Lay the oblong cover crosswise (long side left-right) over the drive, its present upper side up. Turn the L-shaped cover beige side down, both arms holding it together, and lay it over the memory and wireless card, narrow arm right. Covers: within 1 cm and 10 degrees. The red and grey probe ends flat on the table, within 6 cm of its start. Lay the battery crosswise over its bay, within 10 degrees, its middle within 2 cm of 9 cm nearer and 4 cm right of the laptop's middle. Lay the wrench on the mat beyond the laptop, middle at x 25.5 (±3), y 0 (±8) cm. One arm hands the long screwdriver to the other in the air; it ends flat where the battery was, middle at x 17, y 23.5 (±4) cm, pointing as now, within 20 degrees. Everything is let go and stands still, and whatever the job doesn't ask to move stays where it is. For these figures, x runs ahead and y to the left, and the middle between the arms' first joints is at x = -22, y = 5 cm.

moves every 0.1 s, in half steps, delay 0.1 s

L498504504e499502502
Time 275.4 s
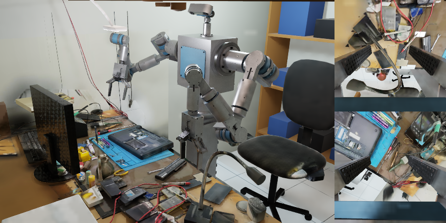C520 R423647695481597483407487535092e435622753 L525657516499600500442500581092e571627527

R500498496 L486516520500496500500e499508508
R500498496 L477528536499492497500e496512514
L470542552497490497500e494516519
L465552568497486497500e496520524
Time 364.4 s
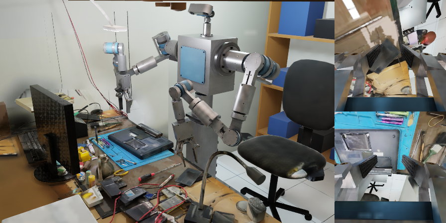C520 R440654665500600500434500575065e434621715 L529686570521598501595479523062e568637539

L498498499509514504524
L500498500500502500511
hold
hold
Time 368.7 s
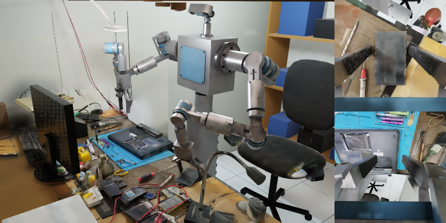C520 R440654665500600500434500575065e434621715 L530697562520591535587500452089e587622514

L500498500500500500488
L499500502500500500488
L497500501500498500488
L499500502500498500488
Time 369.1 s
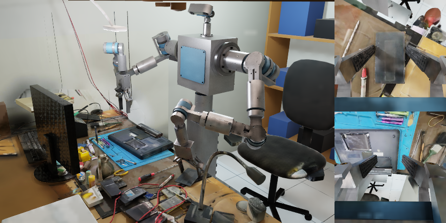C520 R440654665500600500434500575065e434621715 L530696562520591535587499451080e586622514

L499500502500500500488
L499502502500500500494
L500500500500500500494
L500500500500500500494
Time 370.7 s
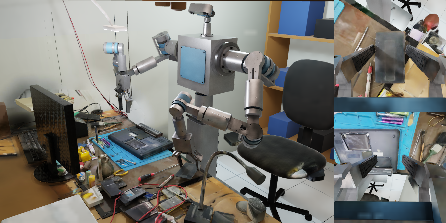C520 R440654665500600500434500575065e434621715 L526687566520592535592495461079e581620514

L444442565492468488500
L444444565494468489500
L446444566494468489500
L446442566492468488500
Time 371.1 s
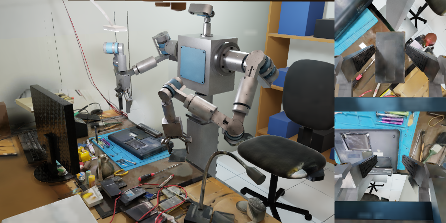C520 R440654665500600500434500575065e434621715 L514675580519592536598485487079e565618521

L445442567494470489500e421486559
L470468537496484494500e456496539
L492492512
hold
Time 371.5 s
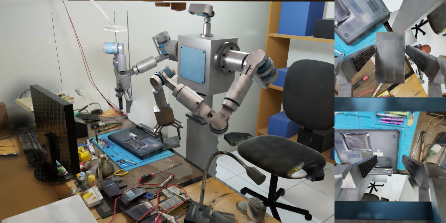C520 R440654665500600500434500575065e434621715 L507666591519592536598478504079e552616529

hold
hold
L487506509500494500500e498504505
L453524536499480502500e487510525
L413546566498466505500e473520549
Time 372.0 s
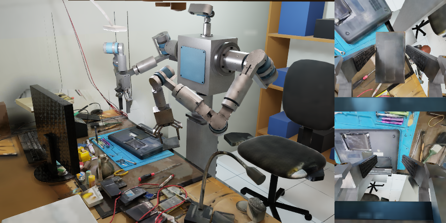C520 R440654665500600500434500575065e434621715 L504667592517592535597478509079e551616532

L383558590497454507500e466524570
L363560603495450511500e461524586
L358554609495450515500e462520593
L363540609498454519500e468516591
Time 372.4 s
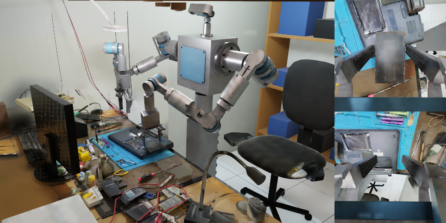C520 R440654665500600500434500575065e434621715 L477680611498594535589486543079e544621546

L381524598502462521500e474510582
L411508576502472516500e482506564
L445502548502486510500e487500543
L480500520500496504500e495500515
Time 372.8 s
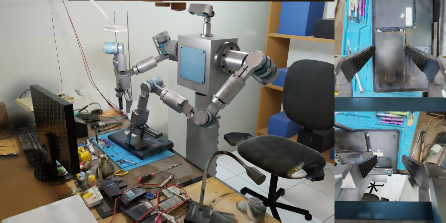C520 R440654665500600500434500575065e434621715 L455684630477592532576496565079e539623561

L498500504
hold
hold
hold
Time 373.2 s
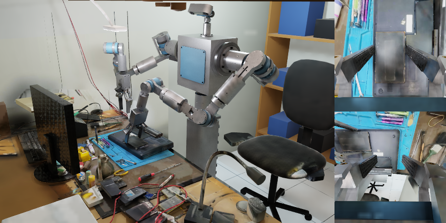C520 R440654665500600500434500575065e434621715 L453684631476591532575497566079e539623563

L500502500
L499504502
L499504502
L500504500e508512512
L500504500e509514515
L501506503
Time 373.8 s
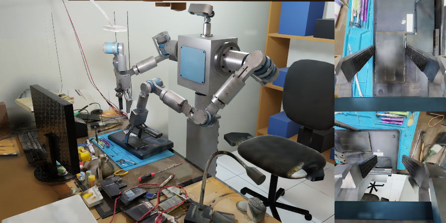C520 R440654665500600500434500575065e434621715 L453685631475591532575497566079e539624564

L499506502
L500504500502500501500
L500504500
L499504502
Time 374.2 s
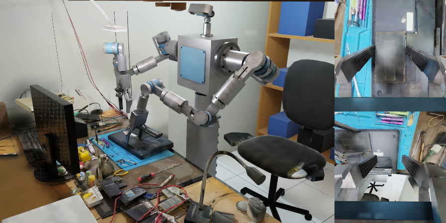C520 R440654665500600500434500575065e434621715 L453686631476591532575497566079e540625565

L499504502
L500504500e503506512
L500504500e503508512
L501506503
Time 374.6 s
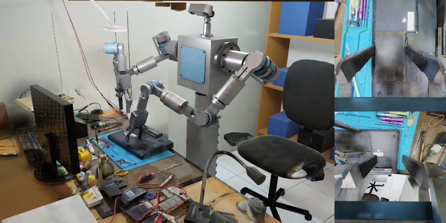C520 R440654665500600500434500575065e434621715 L453687631475591533575497566079e540626566

L502506501
L500500500
hold
L500500500
L501498498
L503496499
hold
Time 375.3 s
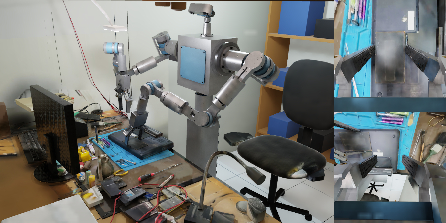C520 R440654665500600500434500575065e434621715 L453687631475591533575497566079e541626567

hold
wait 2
L497500501500500500490
L497500503
L498500504500500500514
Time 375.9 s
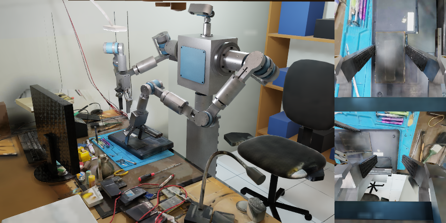C520 R440654665500600500434500575065e434621715 L453687631475591533575497566079e541626567

L499500502500500500509
L498498499500500500506
L498496499
L500474500500500500507
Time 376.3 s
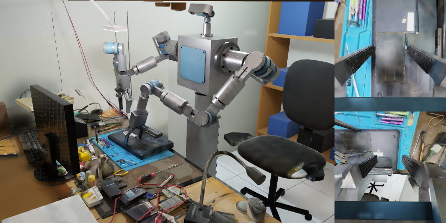C520 R440654665500600500434500575065e434621715 L453687632475591533575497566086e540626567

L500452500500500500507
L515444476500500500506
L533442451
L538444440
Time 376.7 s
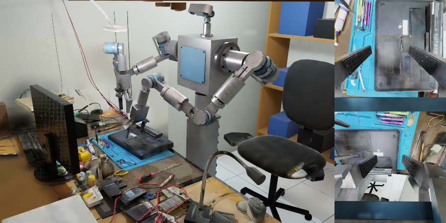C520 R440654665500600500434500575065e434621715 L455676629475591533575497566092e539624564

L538444440
L537444442
L537444442
L538442440e510482445
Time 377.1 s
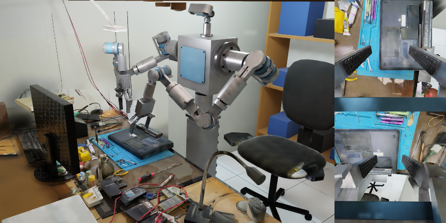C520 R440654665500600500434500575065e434621715 L464664616475591533575497566092e542624555

L538444440e509478442
L520468465
L503492493
hold
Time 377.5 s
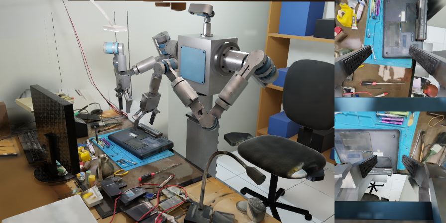C520 R440654665500600500434500575065e435622715 L470655606475591532575497566092e544621546

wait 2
R519540491e512520508
R568624476503502503500e542560528
R621678476502500501500e567584541
R618640487e558566537
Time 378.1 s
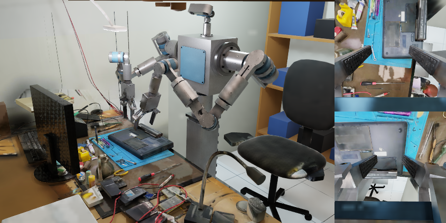C520 R449672662499600501436498576065e439628718 L470655607476591532575497566092e544621547

R558562498e526528516
R511510500
hold
hold
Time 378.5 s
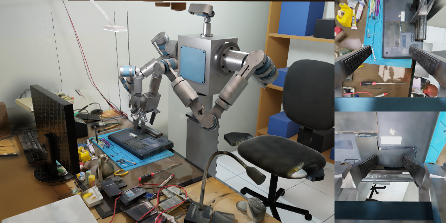C520 R461685661500600501435499576065e445636722 L470655607476591532575497566092e544621547

hold
R500502500
R500504500501498498500
R500506500
R501506498
hold
R500502500
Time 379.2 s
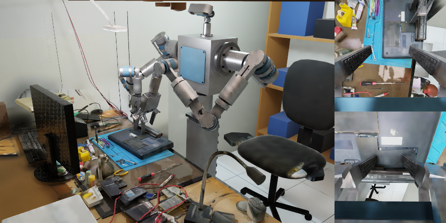C520 R461685660500600501434499575065e445636722 L470655607476591532575497566092e544621547

R500504500
R500506500
R500506500
hold
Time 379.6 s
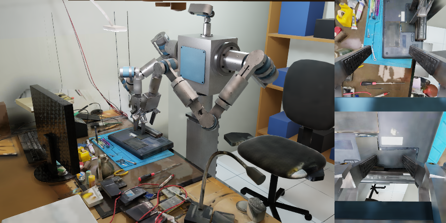C520 R461686660500600501434499575065e446636723 L470655607476591532575497566092e544621547

R500504500
R500500500
R500500500
R500500500
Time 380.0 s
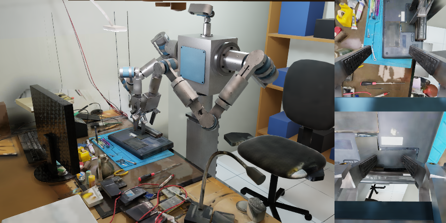C520 R461686660500600501434499575066e446636723 L470655607476591532575497566092e544621547

R500498500
R499496502
hold
R500504500
R500508500
R498504499
R497502497
R495502496
R494500495
R495496496
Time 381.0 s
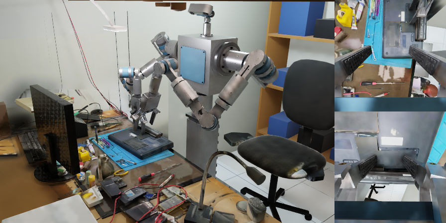C520 R460686660501600502433499574067e445636723 L470655607476591532575497566092e544621547

R499494497
R498474499
R500454500
R483442508
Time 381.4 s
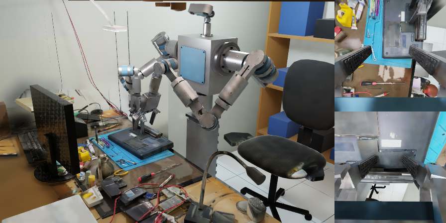C520 R459683660500600501434499575067e444634721 L470655607476591532575497566092e543621547

R465434515
R459432519
R459432519
R457430518
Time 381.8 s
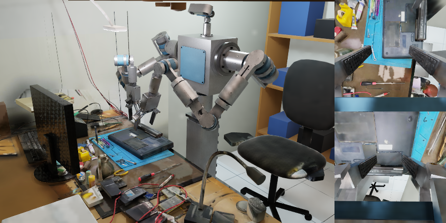C520 R453668662500600501434500575067e439628718 L470655607476591532575497566092e543621547

R459432519
R476462509
R493490501
hold
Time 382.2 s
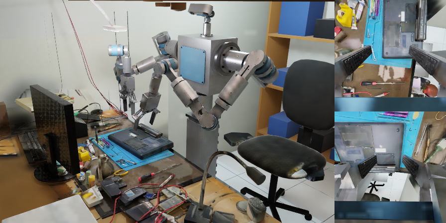C520 R446657665500600501434500575067e434622716 L470655607476591532575497566092e543621547

hold
hold
hold
hold
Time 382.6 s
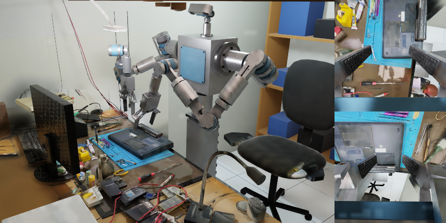C520 R446657665500600501434500575067e434622716 L470655607476591532575497566092e543621547

hold
hold
hold
hold
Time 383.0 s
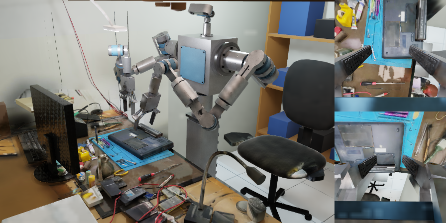C520 R446657665500600501434500575067e434622716 L470655607476591532575497566092e543621547

hold
hold
hold
